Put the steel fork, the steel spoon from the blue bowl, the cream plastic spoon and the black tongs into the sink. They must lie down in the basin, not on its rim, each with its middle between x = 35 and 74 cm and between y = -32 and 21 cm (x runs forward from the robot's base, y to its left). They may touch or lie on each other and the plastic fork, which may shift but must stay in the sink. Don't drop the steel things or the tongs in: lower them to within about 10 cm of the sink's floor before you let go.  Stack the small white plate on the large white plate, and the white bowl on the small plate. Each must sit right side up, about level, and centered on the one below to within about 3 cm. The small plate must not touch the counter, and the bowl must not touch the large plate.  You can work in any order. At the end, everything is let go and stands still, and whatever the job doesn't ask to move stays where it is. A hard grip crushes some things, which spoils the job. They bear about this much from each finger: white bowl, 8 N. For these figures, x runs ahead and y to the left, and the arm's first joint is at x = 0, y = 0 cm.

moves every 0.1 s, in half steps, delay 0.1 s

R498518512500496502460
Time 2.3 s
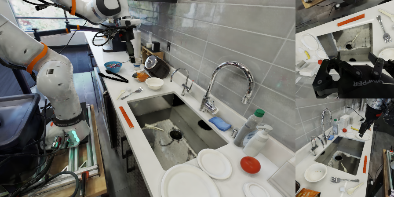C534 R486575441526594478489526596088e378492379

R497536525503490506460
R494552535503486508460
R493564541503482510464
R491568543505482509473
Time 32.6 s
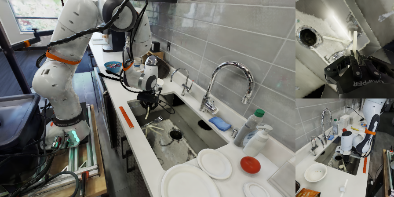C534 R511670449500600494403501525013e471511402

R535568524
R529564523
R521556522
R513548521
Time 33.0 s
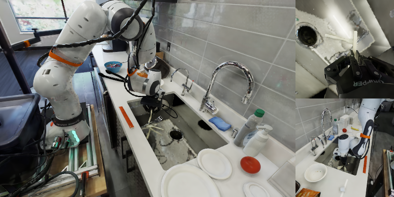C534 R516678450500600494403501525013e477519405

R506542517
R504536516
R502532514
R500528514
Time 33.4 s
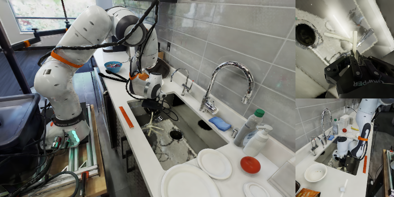C534 R518683451500600494403501525013e480523406

R498524514
R498524512
R496522513
R495518511504502498522
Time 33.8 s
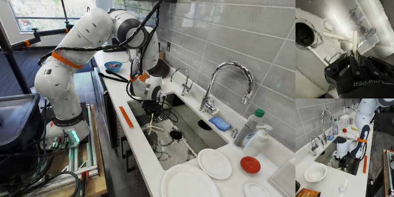C534 R518686451500600494403501525013e481526407

R495514511504502498522
R495508511504502498521
R495506511504502498513
R495506511
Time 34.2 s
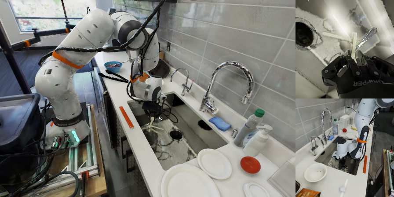C534 R518687452500600494403501525035e481527408

R493506509
R493504509
R495504507
R496502502
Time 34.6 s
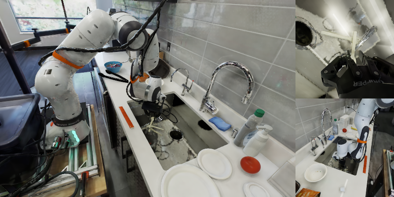C534 R518688453500600496403501526035e481527408

hold
hold
hold
hold
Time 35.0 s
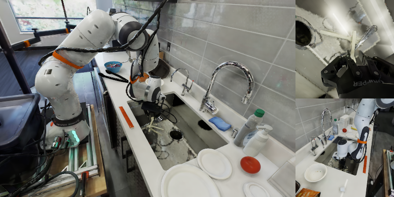C534 R517688453501600496403502526035e481527408

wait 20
R493452505500496500540
R485406510500492500540
R464370521500484500540
R446352523498478500540
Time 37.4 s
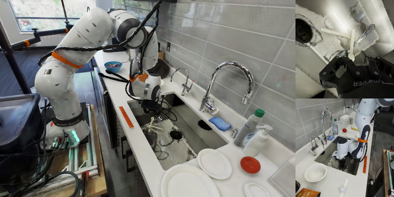C534 R517680456502600498403502523055e478521406

R432348521496474502534
R424350520495472505526
R421358526495470505517
R421364530495470505508
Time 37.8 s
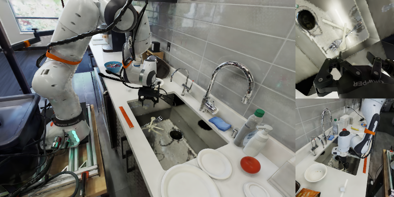C534 R507659463503600499400503510089e467507402

R428388535494472503500
R436410536494472503500
R446436537496474502500
R454454538497474504500
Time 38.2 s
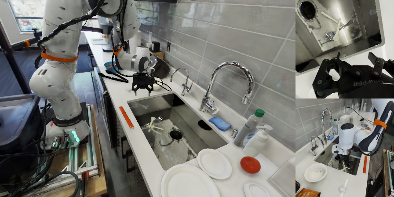C534 R496645471503600498400503495089e456498401

R461468541499474504500
R465474545499474506500
R466478551499476506500
R467480557499476504500
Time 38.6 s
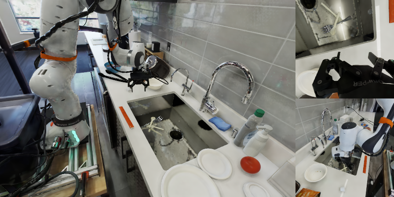C534 R489642476503600498402503482089e452496402

R468484565499476504500
R469486570499476504500
R471490574499476504500
R473494576499476504500
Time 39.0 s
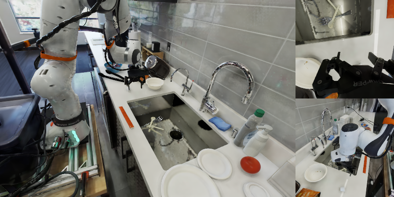C534 R483640483503600498404503471089e451496404

R473498578501476506500
R473500578501476506500
R474502580499476506500
R474502580499476506500
